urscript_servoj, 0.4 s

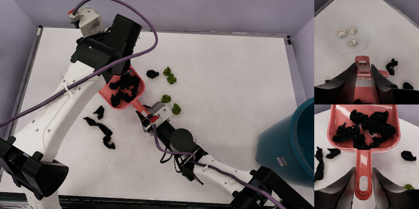R joints 47 110 43 63 2 0, 351 58 126, 71 70 -5, 70 -71 0, 25. L joints -27 123 123 -60 -54 -54, 495 203 226, 61 61 -50, 70 -72 -1, 21. Camera 147 2 763, 34 1 -94, 4 -100 1
servoj([0.8214, 1.9185, 0.7583, 1.1082, 0.0367, 0.0005]) # right
rq_move(178) # right
servoj([-0.4668, 2.1482, 2.1528, -1.0530, -0.9441, -0.9409]) # left
rq_move(191) # left

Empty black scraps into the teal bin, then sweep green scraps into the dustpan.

servoj([0.8191, 1.6307, 0.6459, 0.9133, 0.1246, 0.0210]) # right
rq_move(255) # right
servoj([-0.4433, 1.9004, 1.7974, -0.8780, -0.9511, -0.8865]) # left
rq_move(255) # left
